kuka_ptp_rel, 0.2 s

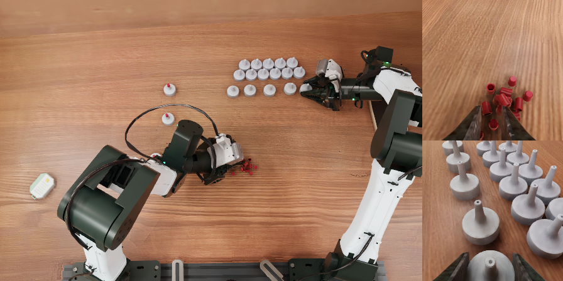R joints -16 142 98 -44 -60 -85, 477 -234 15, 27 84 -47, 95 -32 -3, 34. L joints -31 111 35 32 41 29, 273 -36 27, 15 -83 -54, -98 -19 2, 18. Camera 27 9 911, 32 2 -95, -1 -100 -3

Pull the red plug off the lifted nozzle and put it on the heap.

R: PTP_REL {A1 -0.06, A2 0.46, A3 0.86, A4 -0.92, A5 -0.10, A6 -0.43}
R: GRIP(42.4)
L: PTP_REL {A1 0.47, A2 -3.48, A3 0.18, A4 -0.75, A5 0.62, A6 0.35}
L: GRIP(17.1)
